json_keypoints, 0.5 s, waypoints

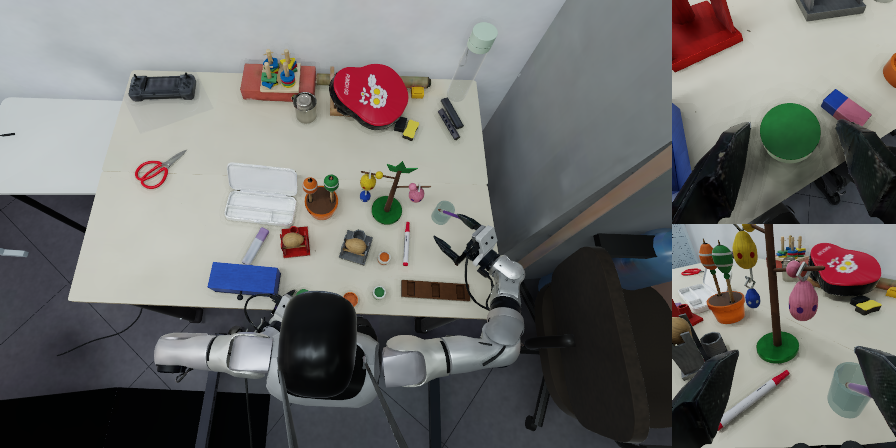R 324 -279 151, 69 71 -17, 72 -70 -1, 82. L 148 82 19, 75 -43 -50, -49 -87 1, 60. Camera -5 -18 1004, 35 2 -94, 6 -100 0
{"right": {"points": [241.2, -363.3, 171.5, 287.0, -242.8, 151.1, 360.3, -314.3, 150.3]}, "left": {"points": [57.9, 132.9, 79.2, 128.8, 46.8, 19.7, 167.6, 116.3, 18.6]}}

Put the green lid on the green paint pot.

{"right": {"points": [241.3, -363.4, 171.3, 287.0, -242.9, 150.9, 360.4, -314.5, 150.0]}, "left": {"points": [62.4, 131.3, 72.7, 148.0, 71.7, 12.6, 158.0, 89.5, 12.6]}}
